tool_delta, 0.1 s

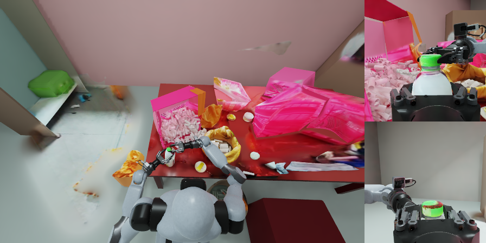R -83 1047 545, -98 3 -21, -21 0 98, 43. L -79 1099 546, 71 6 70, 70 0 -71, 77. Camera 1294, 2 78 62, 100 -2 0

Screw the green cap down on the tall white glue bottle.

R500500500500500500487 L500500500500500500494
